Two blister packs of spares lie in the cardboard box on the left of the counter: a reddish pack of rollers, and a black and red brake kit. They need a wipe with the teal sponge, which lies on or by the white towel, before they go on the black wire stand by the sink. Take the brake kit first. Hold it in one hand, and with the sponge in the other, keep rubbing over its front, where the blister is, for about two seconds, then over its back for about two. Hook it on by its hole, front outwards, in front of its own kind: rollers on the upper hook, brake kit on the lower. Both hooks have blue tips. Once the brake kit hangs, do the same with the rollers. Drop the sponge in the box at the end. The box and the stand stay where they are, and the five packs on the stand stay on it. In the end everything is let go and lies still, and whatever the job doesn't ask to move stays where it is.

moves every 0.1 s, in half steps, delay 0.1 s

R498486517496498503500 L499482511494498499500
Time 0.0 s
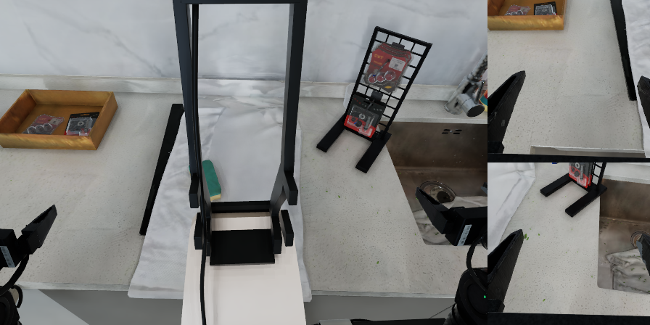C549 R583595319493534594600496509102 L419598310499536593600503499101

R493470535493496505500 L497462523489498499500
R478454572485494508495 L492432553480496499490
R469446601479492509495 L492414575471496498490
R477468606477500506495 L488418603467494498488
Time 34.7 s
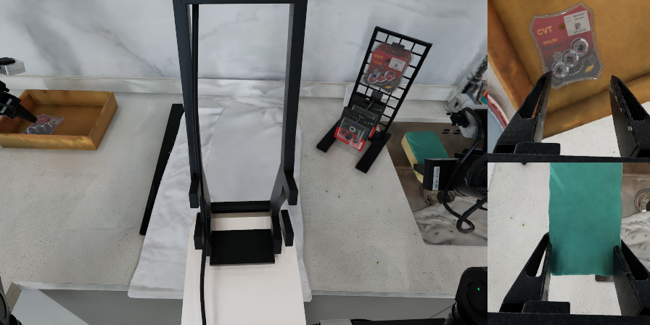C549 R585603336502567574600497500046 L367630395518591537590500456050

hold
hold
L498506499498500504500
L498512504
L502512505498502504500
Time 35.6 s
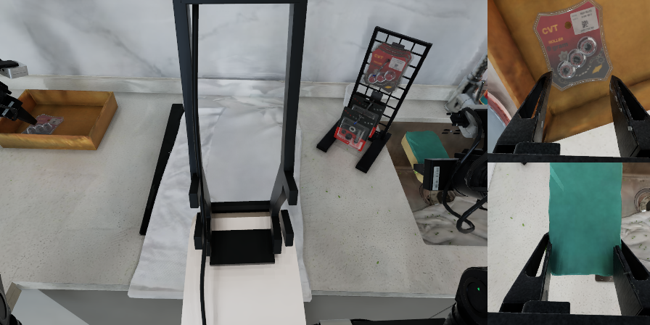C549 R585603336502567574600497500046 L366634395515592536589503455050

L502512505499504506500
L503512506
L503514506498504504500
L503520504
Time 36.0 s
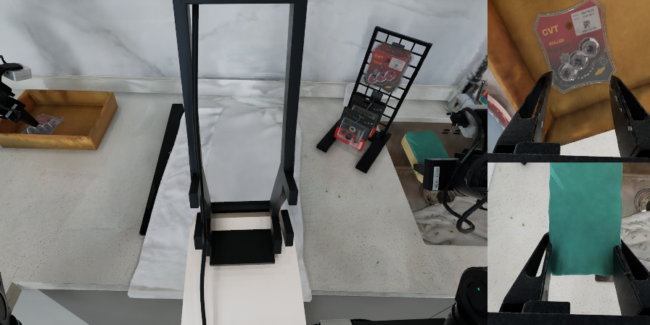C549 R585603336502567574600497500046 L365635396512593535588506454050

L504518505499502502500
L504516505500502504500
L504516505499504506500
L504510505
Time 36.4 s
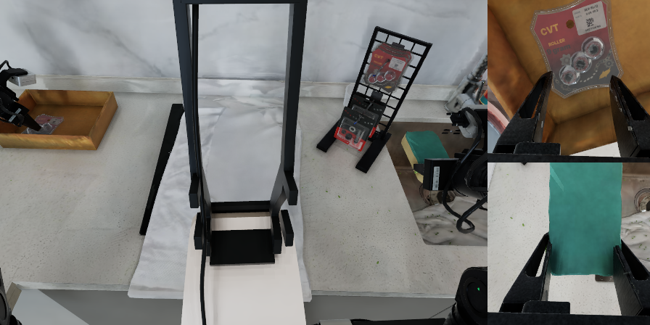C549 R585603336502567574600497500046 L365639396510594533588508452050

L503510506
L502514505
L502516505
L502516505
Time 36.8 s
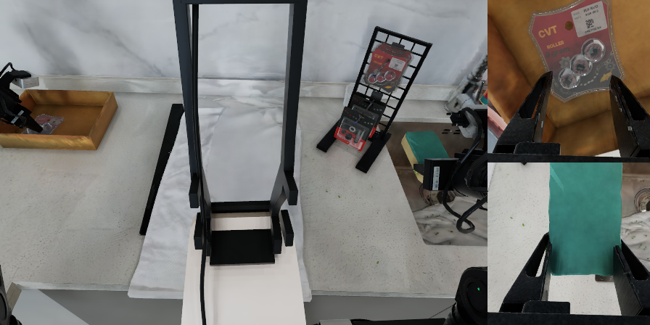C549 R585603336502567574600497500046 L365641397510594533587508452050

L501516507
L502516505
L503516504
L503514504
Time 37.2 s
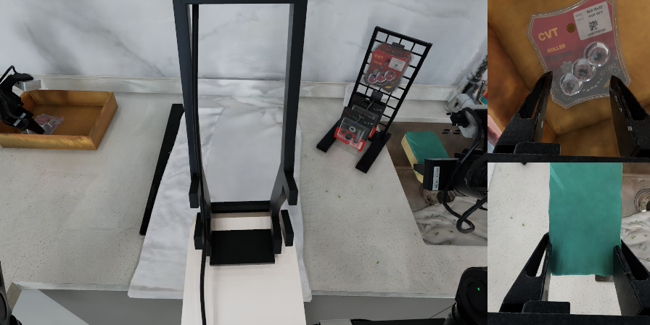C549 R585603336502567574600497500046 L365642398509594534587509452050

L504514502
L504516502
L504516502
L504518500
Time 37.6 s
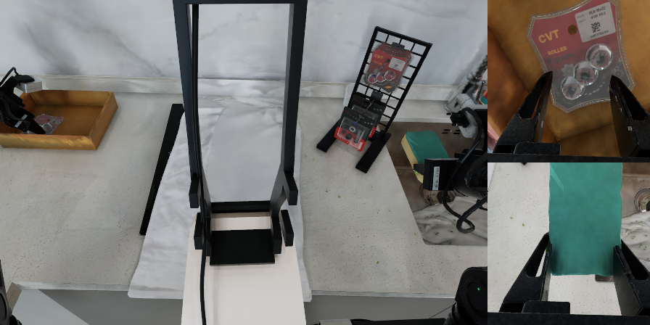C549 R585603336502567574600497500046 L365644399509593535587510451050

L505522498
L500500500500500500500
hold
hold
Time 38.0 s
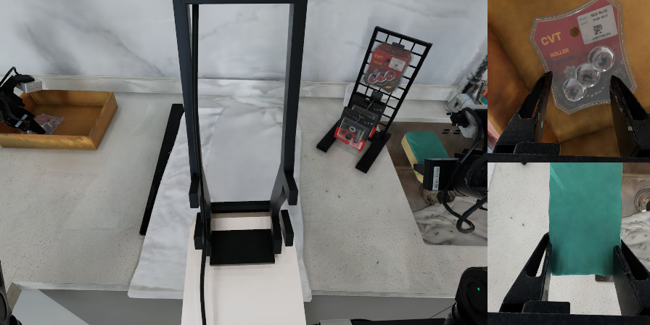C549 R585603336502567574600497500046 L365644399509593535587510451050

L502504501
L502502501500500500495
L502500501500500500495
L500500500500500500460
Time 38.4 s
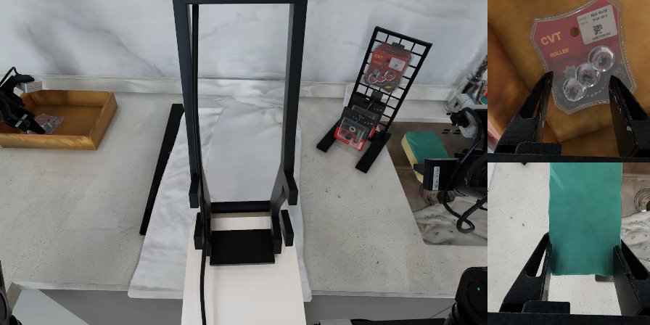C549 R585603336502567574600497500046 L365644399509593535587510451046

L500500500500500500460
L500500500500500500469
L502500501500500500483
L502498501500500500483
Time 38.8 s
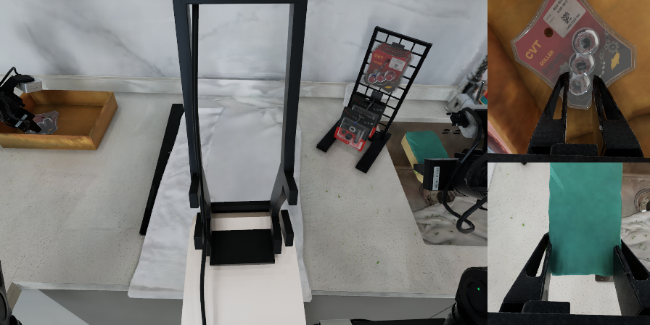C549 R585603336502567574600497500046 L365644399509593535587510451018

L502498501500500500483
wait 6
L498500499500500500523
L500500500500500500523
L500500500500500500518
hold
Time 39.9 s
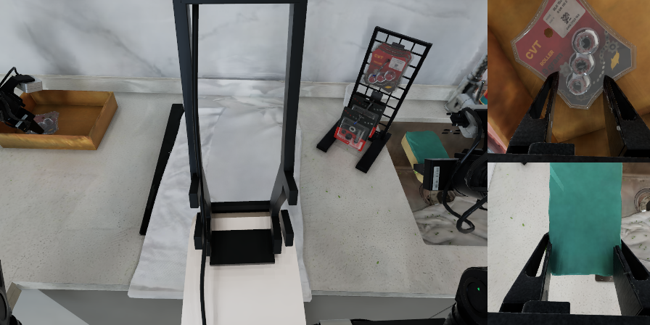C549 R585603336502567574600497500046 L365644399509593535587510451040

hold
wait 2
L501498503501492494500
L503496506501486489500
L504496509502484488500
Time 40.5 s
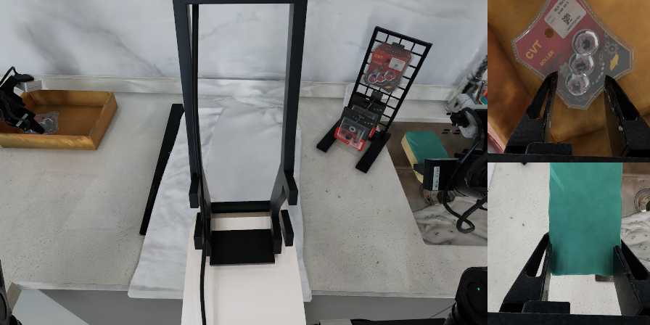C549 R585603336502567574600497500046 L365643399510593536590507456040

L504498509502482488500
L503502506503486490500
L502504505501490494500
L499506502500494496500
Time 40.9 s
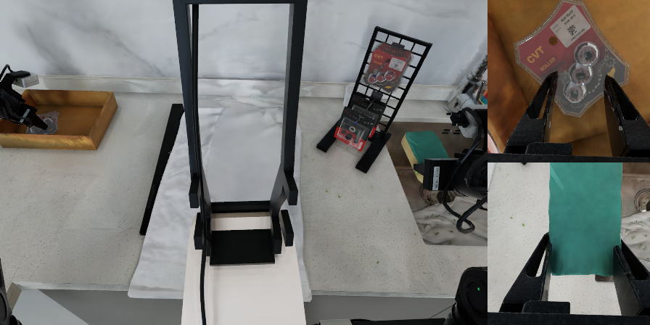C549 R585603336502567574600497500046 L366643401513592538594501466040

L499506502
L498512499
L498512499
L499510502
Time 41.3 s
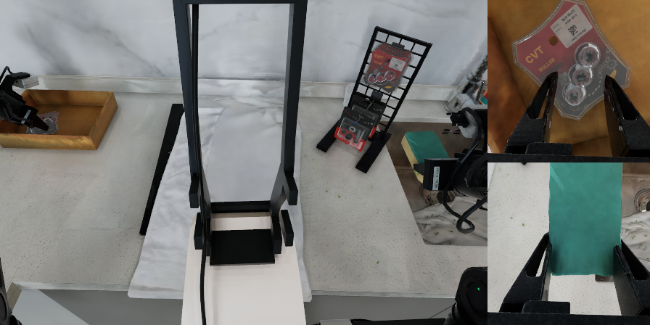C549 R585603336502567574600497500046 L366644401513591538594500467040

L499512502
L497514501
L498516499
L499520497
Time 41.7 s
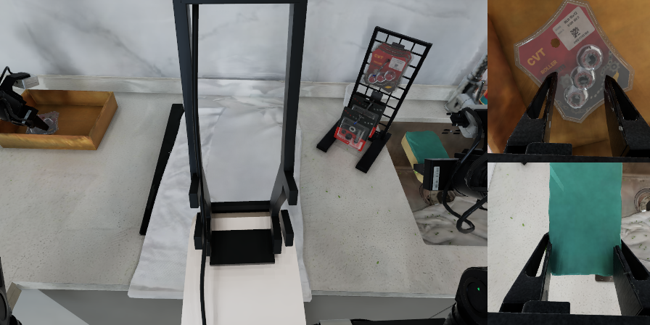C549 R585603336502567574600497500046 L366644402513591539594501467040

L500500500500500500500
L500500500
hold
hold
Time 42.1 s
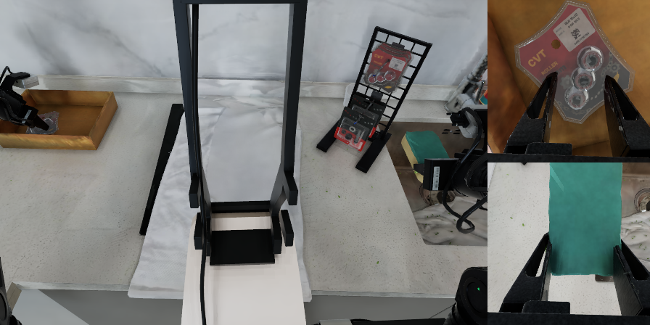C549 R585603336502567574600497500046 L366644402513591539594501467040

L500502500500500500496
L500500500
L500498500500500500462
L500500500502500501463
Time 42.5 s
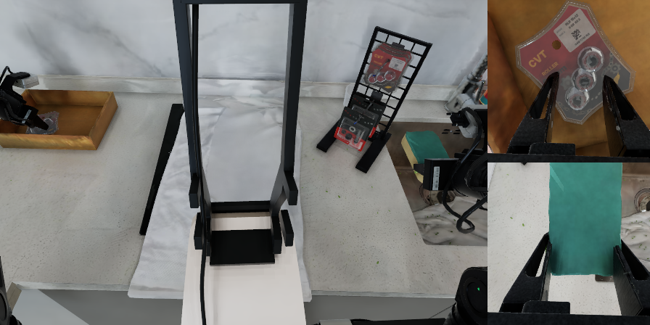C549 R585603336502567574600497500046 L366644402513591539594501467022

L500500500500500500479
L501502498500500500484
L500500500500500500484
L500500500500500500484
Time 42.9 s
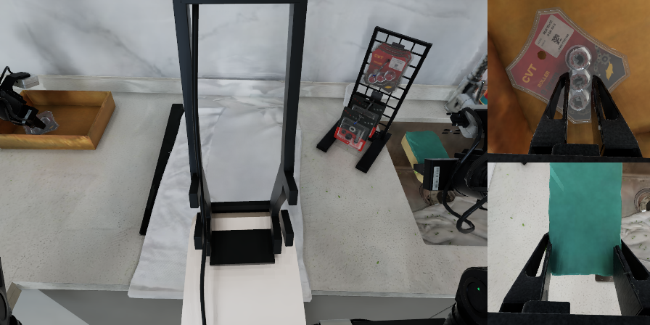C549 R585603336502567574600497500046 L366644402513591540594501467017

hold
hold
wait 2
L502480496
L503458490
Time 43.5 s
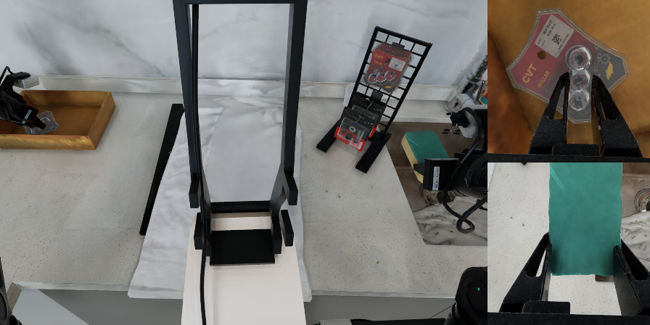C549 R585603336502567574600497500046 L366644402513591539594501467017

L506426485
L506398485
L521398482
L535406480504504502490
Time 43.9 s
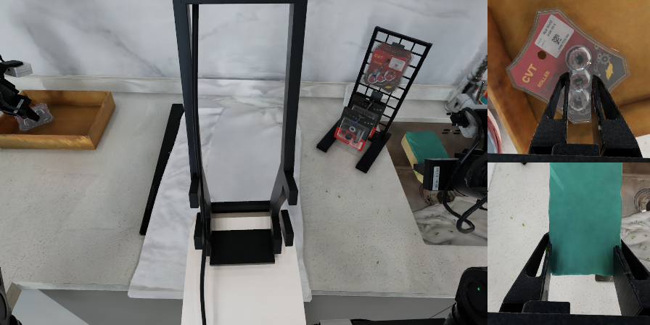C549 R585603336502567574600497500046 L368632398513591538594500467017

L575428474502508501490
L607448473500510500490
L632458469499512497490
L633458467501514498490
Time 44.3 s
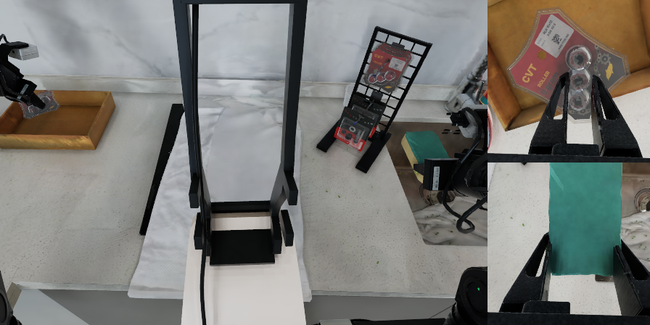C549 R585603336502567574600497500046 L386619393515591538592501462017

L632458466500514500490
L633458467500512500490
L635462468503514499490
L635464468503514499490
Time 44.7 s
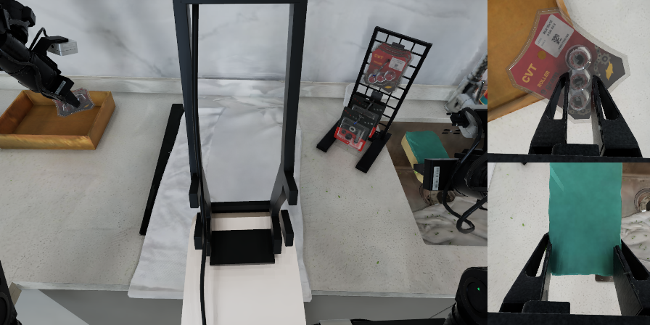C549 R585603336502567574600497500046 L412612387518592536589501455017

L635468468501514498490
L637470469501516498490
R481498506499488502490 L637474469503516499490
R463494514497476501490 L637476469504514497490
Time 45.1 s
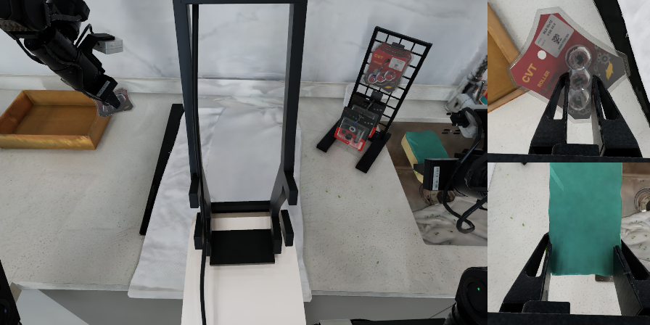C549 R585603337500568574600497502046 L438608381520592534585501448017

R426484533497454501490 L638478467502514496490
R396478546496440503490 L638480467501516498490
R375478551495434504490 L638484467501516498490
R368482552494434503490 L638490467499516497490
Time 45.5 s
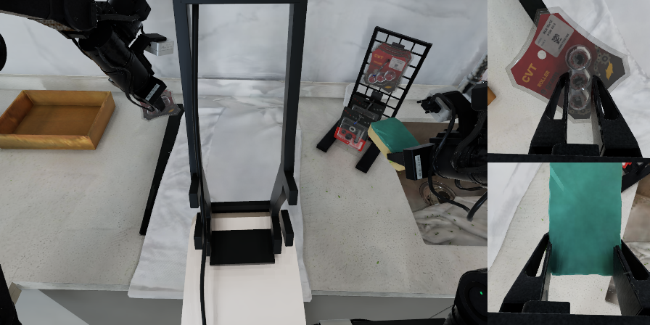C549 R567598344474568569592497538046 L464604375523591533581501442017

R363490549494440503490 L618492470498514499490
R362494546495444502490 L603492478500512500490
R359502538494448499490 L571492486501508498490
R360506534496452500490 L550494491
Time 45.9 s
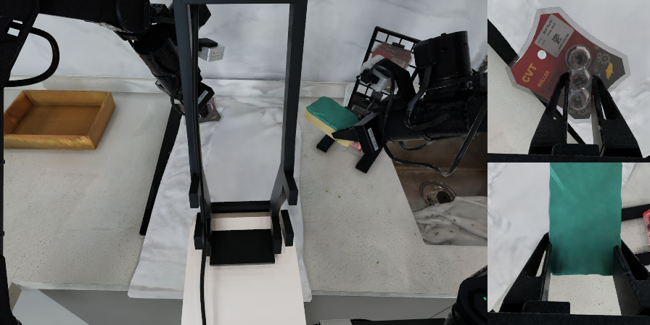C549 R541594353449568553571499571046 L484604370526592531576500435017

R375514535496466500490 L521496495
R391518539494480499490 L507494499
R401520545495490497490
R405518551496496498490
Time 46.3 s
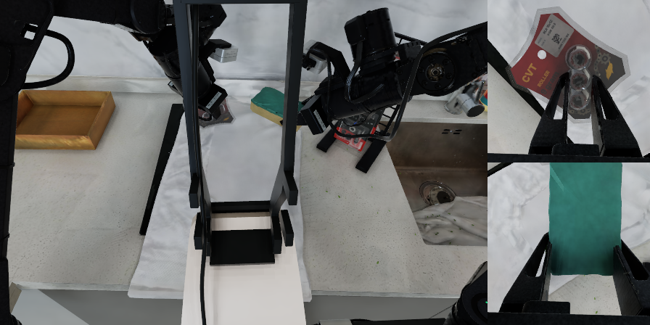C549 R519594361440568543558500581046 L487603370526591531576500435017

R416522546
R427524538
R454536523
R474544511
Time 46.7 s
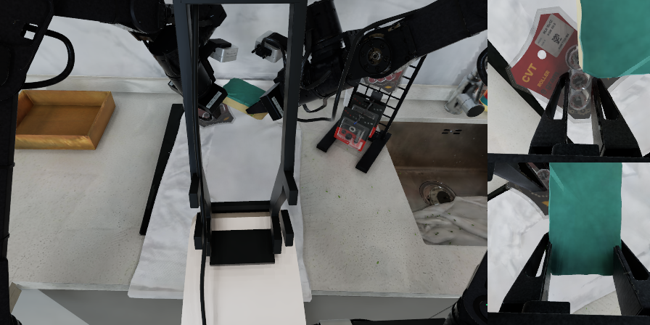C549 R506597369440568542558500582046 L487603370526591531576500435017

R492546502
R498542499
R503528499
R505520498
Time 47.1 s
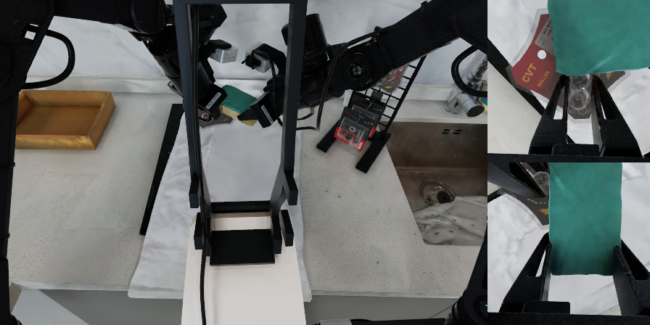C549 R504601370439567542557501582046 L486604369525592530576500435017

R505516498 L501496503
R505514498 L501496503
R505514498
R505514498
R505514498
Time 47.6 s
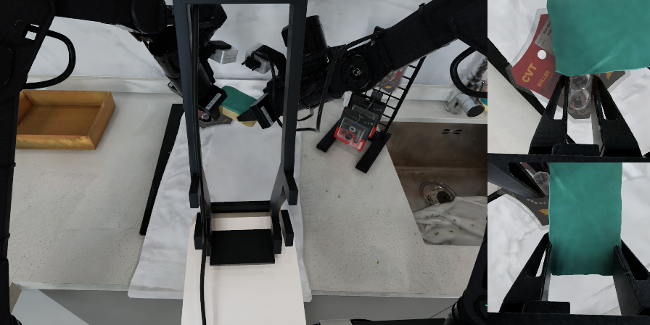C549 R504602370438567542557501582046 L486604369525592530576500435017

R505514498
R505512498
R505510498
R504510497
R491508504
R477504513
R483504502
R494506486 L504496497
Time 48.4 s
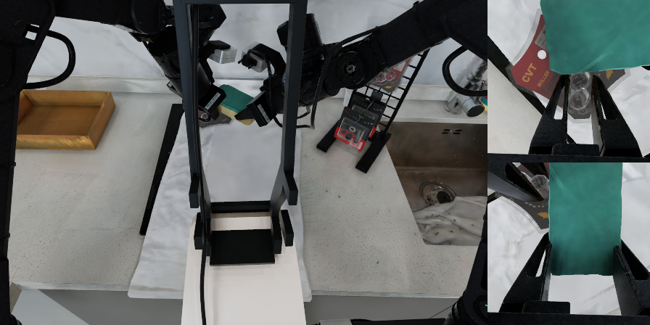C549 R502602371440567542558500582046 L486604370525592530576501436017

R511504474 L505496498
R525504470 L505496498
R527504476 L500496504
R528504481 L493498510
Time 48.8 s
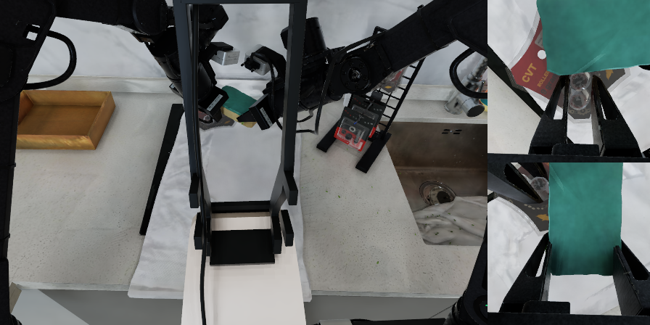C549 R505602369439567543558501581046 L488604368527592528575499434017

R508506498 L493498510
R488506510 L492500507
R474508515 L495500502
R466508516 L500502496
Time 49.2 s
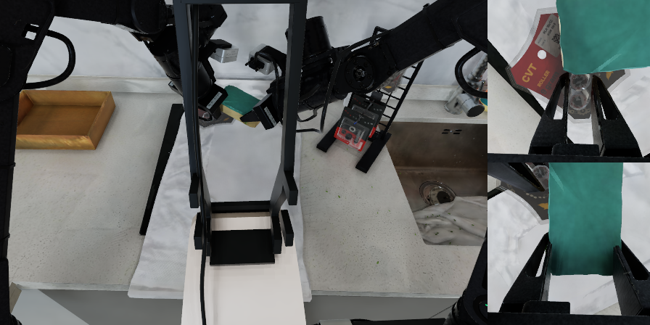C549 R505602370439567542558501582046 L486604370525592531576501436017

R479508500 L506502492
R492508485 L509500491
R511508474 L508500493
R525506470 L509498496
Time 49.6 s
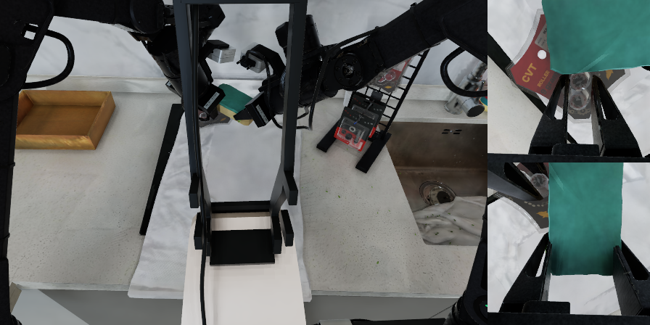C549 R503602370439567543558500581046 L486604369525592530576500435017

R527506476 L504498500
R527506483 L496500507
R508508498 L493500510
R489508508 L492502507
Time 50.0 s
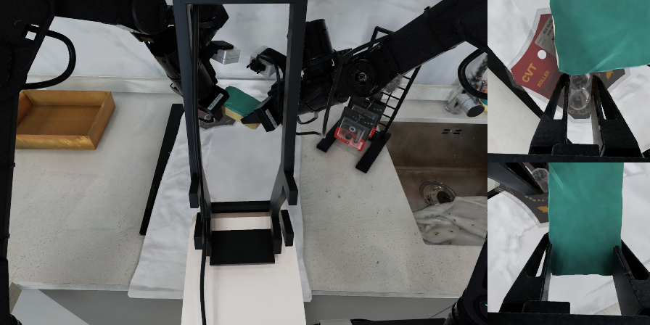C549 R506602369439566543558501582046 L488603369527592530575499434017

R475508514 L494502503
R466510516
R479510500 L503502495
R492510485 L506500492
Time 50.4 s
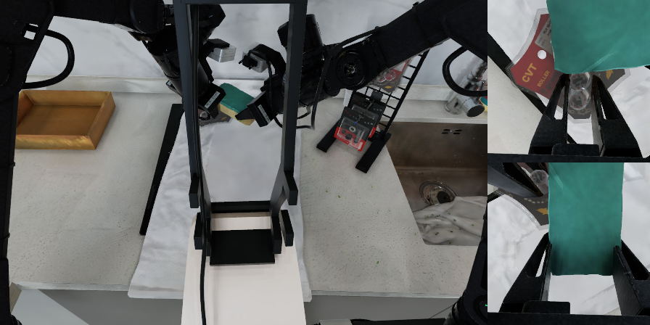C549 R503602372439567543558500582046 L485604370524592531577502436017

R511508474 L508500493
R523506469 L509500496
R549498456 L504498502
R570492445 L496498507
